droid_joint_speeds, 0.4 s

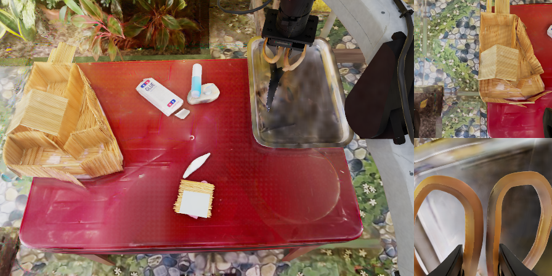R joints 17 152 150 -81 7 33, 512 -182 66, 14 -9 -99, -30 -95 4, 29. L joints 14 77 98 -83 6 12, 277 360 318, 47 1 -88, 1 -100 -1, 98. Camera 45 1 568, 45 -1 -89, -2 -100 0

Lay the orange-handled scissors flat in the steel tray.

[-0.01, -0.02, -0.03, 0.01, -0.01, 0.00, 0.76, 0.00, 0.00, 0.00, 0.00, 0.00, 0.00, 0.00]
